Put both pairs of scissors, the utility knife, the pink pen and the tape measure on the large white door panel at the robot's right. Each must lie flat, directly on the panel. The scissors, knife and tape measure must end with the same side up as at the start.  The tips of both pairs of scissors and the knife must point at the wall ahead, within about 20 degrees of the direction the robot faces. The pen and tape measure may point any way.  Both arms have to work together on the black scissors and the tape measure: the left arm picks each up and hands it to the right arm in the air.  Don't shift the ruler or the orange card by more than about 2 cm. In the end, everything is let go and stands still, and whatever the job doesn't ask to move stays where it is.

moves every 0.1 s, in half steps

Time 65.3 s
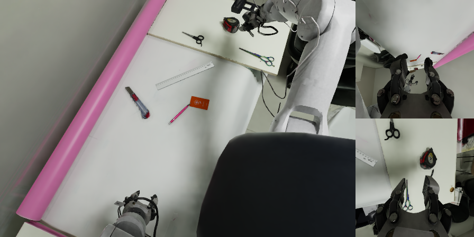C568 R568691446464580547552475582046e585596350 L468689261507588547412484544040e456612155

R339450549522502515500e451488503
R328454535522504517500e447488501
R320462516517504518500e443490501
R315472496512506516500e440494500
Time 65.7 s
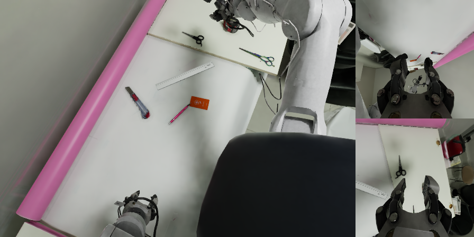C568 R534681453458567561560470574046e574594350 L468689261507588547412484544040e456612155

R313484477507506517500e437498499
R313500453501506518500e436502500
R322516432495508515500e435506499
R331530411488508511500e433510497
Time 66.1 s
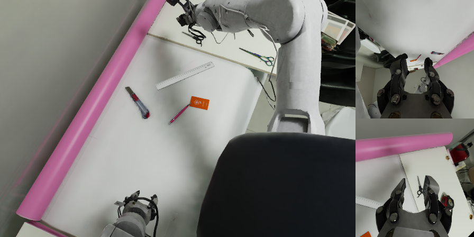C568 R498680444456561565569477569046e561594350 L468689261507588547412484544040e456612155

R342544391484506509500e435512496
R356558375480506505500e435516496
R375568360475508501500e439520494
R391570348474506499500e442522492
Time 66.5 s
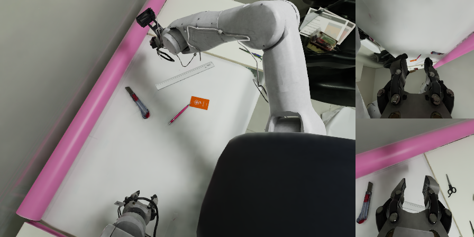C568 R471691419459569559575489565046e549597349 L468689261507588547412484544040e456612155

R409574340472504495500e445524493
R429572338470504492500e449524492
R444566340472504491500e454524492
R459558350475502489500e460524491
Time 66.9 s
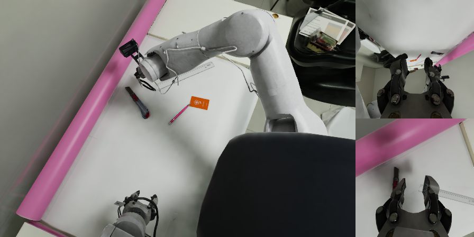C568 R458704388466582547578497563046e539602347 L468689261507588547412484544040e456612155

R474552363477500488500e465522492
R485542379478500490500e471520494
R491532401483500491500e478516494
R495522427489500493500e484514496
